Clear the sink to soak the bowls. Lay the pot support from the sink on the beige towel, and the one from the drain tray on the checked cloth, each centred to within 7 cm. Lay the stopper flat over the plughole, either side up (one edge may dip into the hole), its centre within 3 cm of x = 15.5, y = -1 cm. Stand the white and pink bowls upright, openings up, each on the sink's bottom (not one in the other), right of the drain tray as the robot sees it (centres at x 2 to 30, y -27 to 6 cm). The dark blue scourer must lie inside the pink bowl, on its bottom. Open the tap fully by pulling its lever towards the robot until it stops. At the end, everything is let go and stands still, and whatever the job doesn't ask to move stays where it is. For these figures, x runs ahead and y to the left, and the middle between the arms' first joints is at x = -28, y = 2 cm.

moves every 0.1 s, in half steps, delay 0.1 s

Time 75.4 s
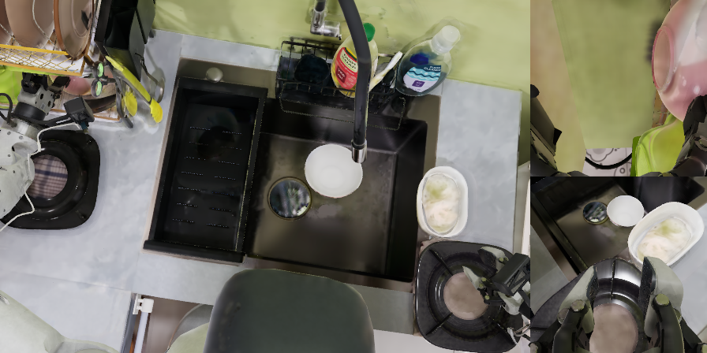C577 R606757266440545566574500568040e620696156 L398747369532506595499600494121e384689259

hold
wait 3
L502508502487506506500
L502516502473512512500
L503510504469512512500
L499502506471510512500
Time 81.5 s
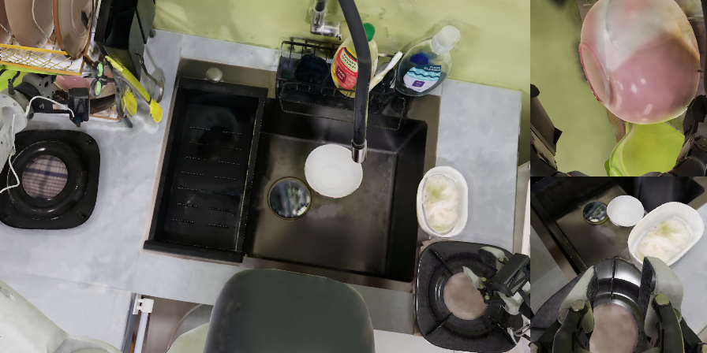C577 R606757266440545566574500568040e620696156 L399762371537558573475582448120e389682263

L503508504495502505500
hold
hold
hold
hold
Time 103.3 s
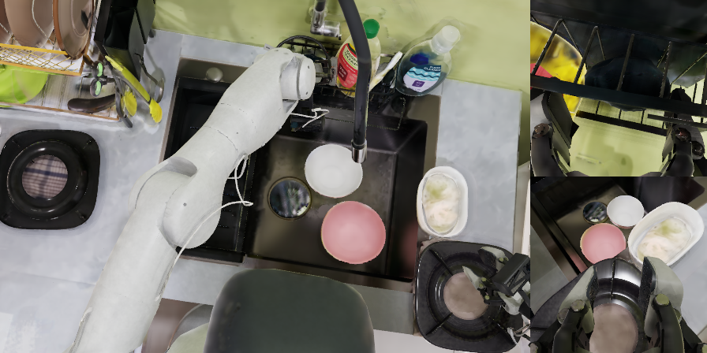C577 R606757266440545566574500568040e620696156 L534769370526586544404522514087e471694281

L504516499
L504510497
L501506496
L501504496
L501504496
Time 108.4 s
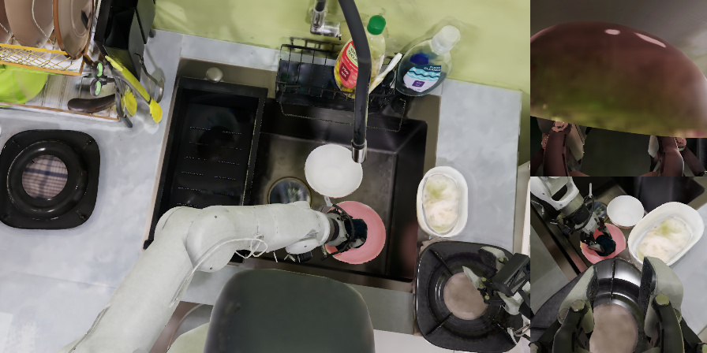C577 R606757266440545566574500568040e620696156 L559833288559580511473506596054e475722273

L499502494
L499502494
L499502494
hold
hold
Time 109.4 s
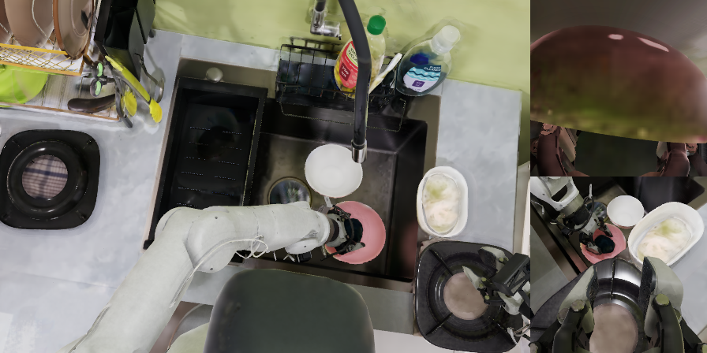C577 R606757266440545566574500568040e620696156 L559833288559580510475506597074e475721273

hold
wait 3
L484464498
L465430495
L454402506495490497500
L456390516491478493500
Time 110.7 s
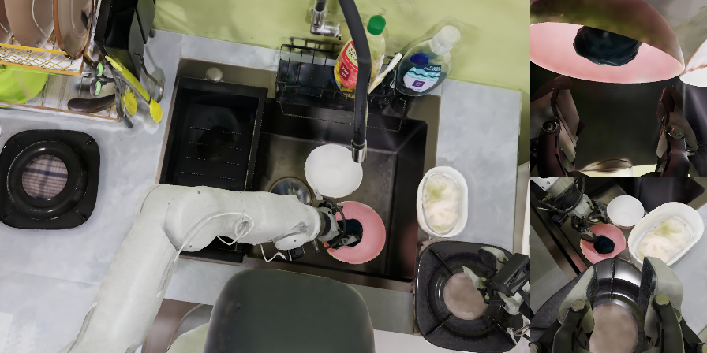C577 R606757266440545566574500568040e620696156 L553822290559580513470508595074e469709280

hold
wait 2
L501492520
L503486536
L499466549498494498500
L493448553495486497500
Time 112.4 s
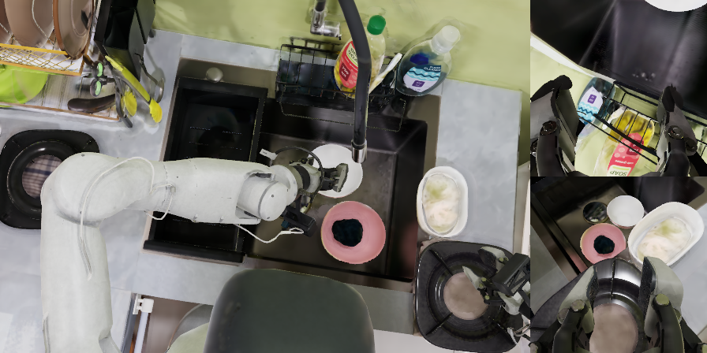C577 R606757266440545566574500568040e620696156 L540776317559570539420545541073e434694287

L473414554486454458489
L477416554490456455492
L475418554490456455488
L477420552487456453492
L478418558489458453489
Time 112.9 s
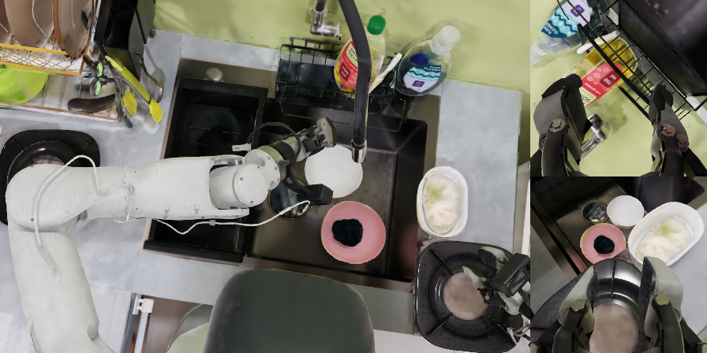C577 R606757266440545566574500568040e620696156 L533754332562552559435576502057e419701283

L478418562491458453492
L492422576497464452492e505548493
L508426588503470451495e526552498
L517438597508476453495
L524444600512482458500
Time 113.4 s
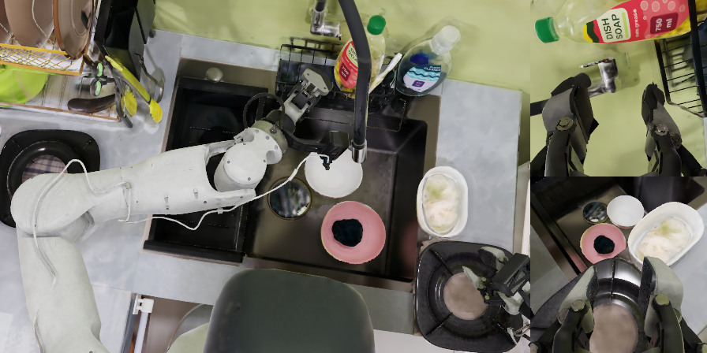C577 R606757266440545566574500568040e620696156 L532734352558526577477596485044e419711282

L514472559507490477500
L502494518501496494500
hold
hold
hold
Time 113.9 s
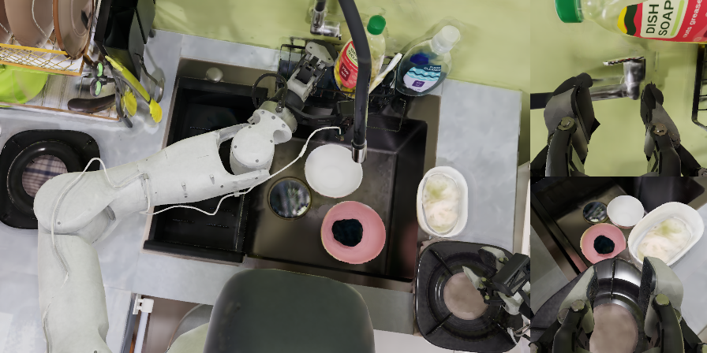C577 R606757266440545566574500568040e620696156 L534729361556515581491599488042e427714283

hold
L515494524
L529492548
L532492556
L526494553
L516508528
L507518507
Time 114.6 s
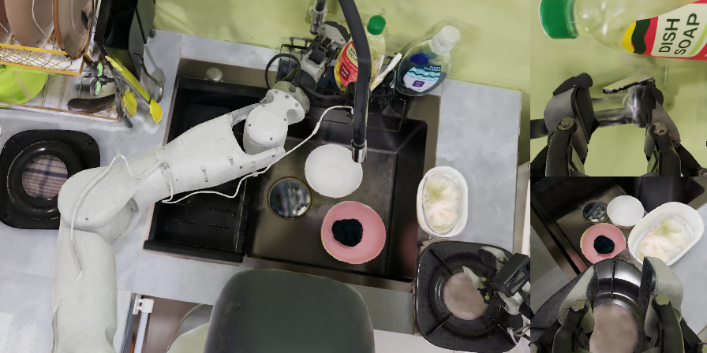C577 R606757266440545566574500568040e620696156 L540729371556515581492599487042e435714284

L503528490
L500532482
L497532480
L498538482
L498538488
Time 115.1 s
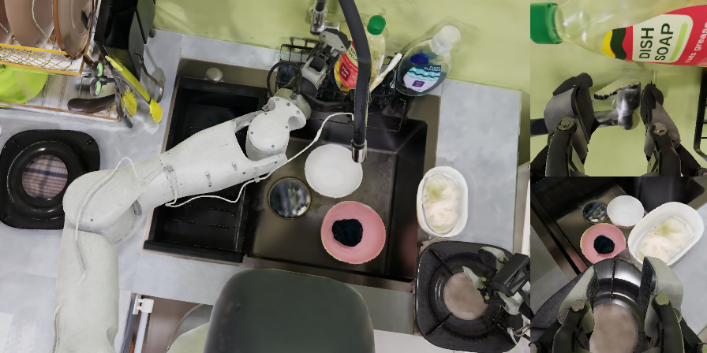C577 R606757266440545566574500568040e620696156 L541734369556514582493599488042e436717284

L497534492e499522492
L497520496e499516494
L498510498
L498510498
L498510498
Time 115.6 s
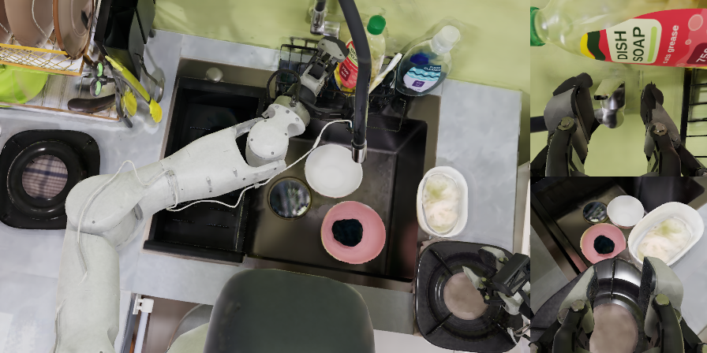C577 R606757266440545566574500568040e620696156 L541738368556514582493599489042e435719282

L498510498
L498510498
L498510498
L498508500
L498508500
L498508500
L498508500
L498508500
L498508500
L483496480
L470484462
L454480442502500500510
L443480427502502498511
L438488420500502498514
L438486420502502498509
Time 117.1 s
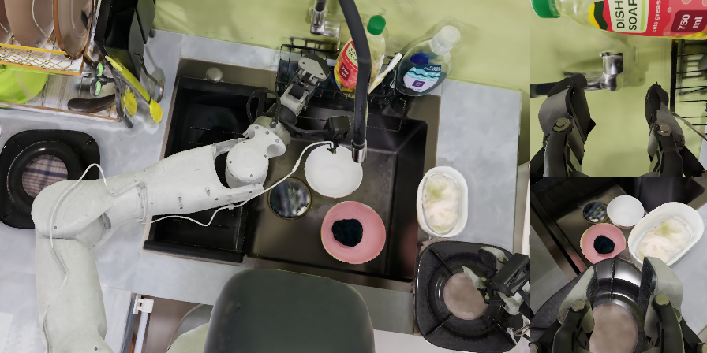C577 R606757266440545566574500568040e620696156 L529736355555515582492599487053e422719280

L467490452502502500505
L492492485e486508490
L502490500e499510496
L502490500
L502490500
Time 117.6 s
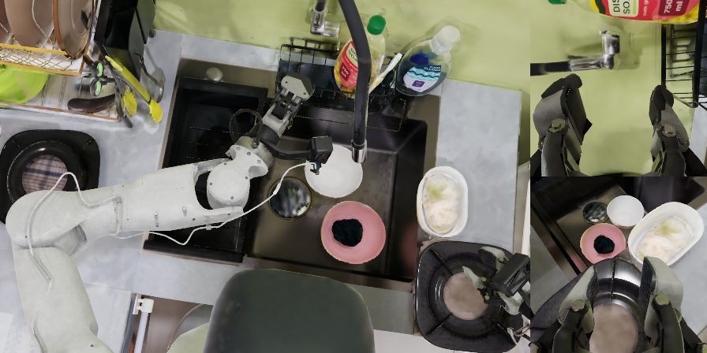C577 R606757266440545566574500568040e620696156 L523736347556516582491599487059e413720276

L502488502
L502490502
L500490502
L500494500
hold
hold
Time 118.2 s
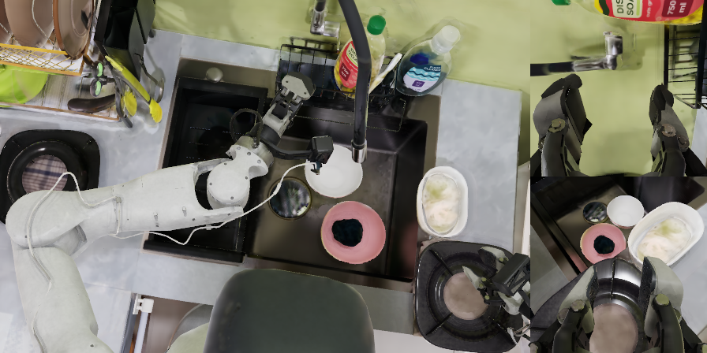C577 R606757266440545566574500568040e620696156 L523735347556515581492599488059e413720276

hold
hold
hold
hold
hold
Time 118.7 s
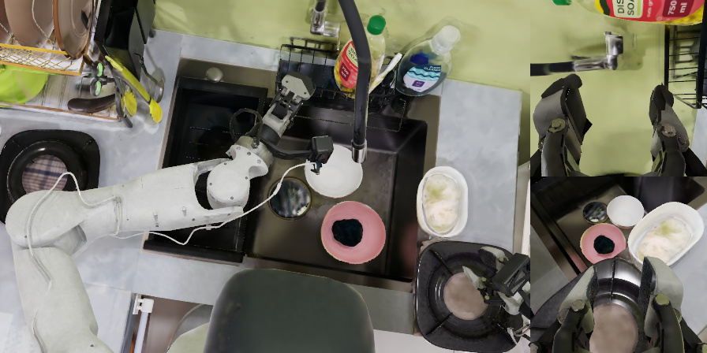C577 R606757266440545566574500568040e620696156 L523735347556515582492599488059e413720276

hold
hold
hold
hold
hold
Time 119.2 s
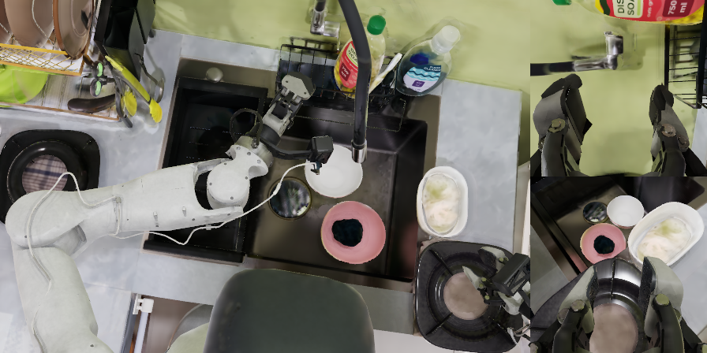C577 R606757266440545566574500568040e620696156 L523735347556515582492599488059e413720276

hold
hold
hold
hold
hold
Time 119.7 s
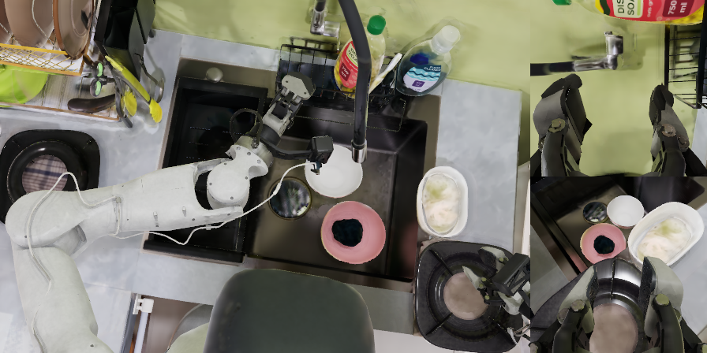C577 R606757266440545566574500568040e620696156 L523735347556515582492599488059e413720276

done
